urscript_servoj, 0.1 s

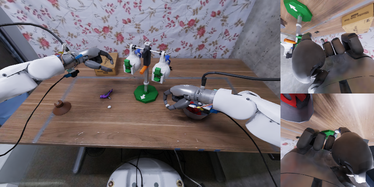R joints -62 -50 -18 -118 -31 1 26, 467 -91 78, 0 40 -92, -98 -16 -7, 10, tips -36 -151 231, -36 -170 232, -13 -138 139, 5 -143 129, 24 -148 124. L joints 28 58 38 -84 5 -19 -7, 633 183 184, 10 -63 -77, 99 3 11, 41, tips -60 142 226, -58 193 226, -25 148 130, -6 152 122, 13 163 111. Camera 111 24 538, 69 1 -73, 0 -100 -1
servoj([-1.0763, -0.8758, -0.3171, -2.0676, -0.5331, 0.0092, 0.4564]) # right
rq_move(228) # right
set_thumb([-0.036, -0.151, 0.231]) # right
set_index([-0.036, -0.170, 0.232]) # right
set_middle([-0.013, -0.138, 0.139]) # right
set_ring([0.005, -0.143, 0.129]) # right
set_little([0.024, -0.148, 0.124]) # right
servoj([0.4934, 1.0140, 0.6713, -1.4667, 0.0861, -0.3322, -0.1181]) # left
rq_move(144) # left
set_thumb([-0.060, 0.142, 0.226]) # left
set_index([-0.058, 0.193, 0.226]) # left
set_middle([-0.025, 0.148, 0.130]) # left
set_ring([-0.006, 0.152, 0.122]) # left
set_little([0.013, 0.163, 0.111]) # left

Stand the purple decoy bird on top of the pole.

servoj([-1.0534, -0.9957, -0.2235, -1.9176, -0.4404, 0.2245, 0.4331]) # right
rq_move(251) # right
servoj([0.7725, 1.1299, 0.6157, -1.6388, 0.0759, -0.1675, 0.1490]) # left
rq_move(138) # left
set_index([-0.058, 0.192, 0.226]) # left
